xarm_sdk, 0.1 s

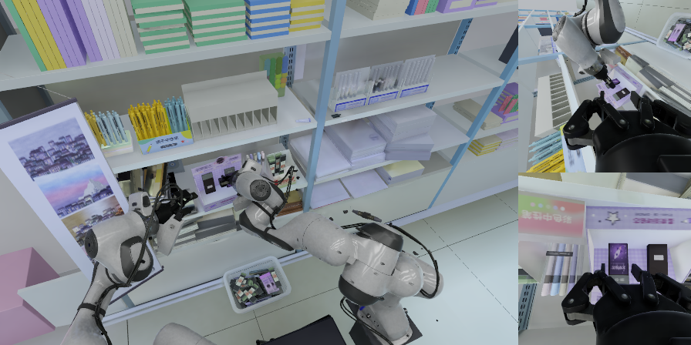R 589 55 86, 83 6 -56, -6 100 1, 64. L 395 247 210, 47 -77 -43, -3 47 -88, 65. Camera -306 287 1011, 66 -27 -70, -38 -93 0
right.set_servo_cartesian([588.6, 54.8, 86.2, 178.8, 56.3, -177.4])
right.set_gripper_position(611)
left.set_servo_cartesian([395.1, 247.2, 209.8, -115.7, 11.3, -153.7])
left.set_gripper_position(620)

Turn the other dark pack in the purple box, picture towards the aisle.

right.set_servo_cartesian([558.5, 52.3, 102.2, 179.1, 56.4, -177.2])
left.set_servo_cartesian([395.1, 247.2, 209.8, -115.6, 11.3, -153.8])
left.set_gripper_position(617)
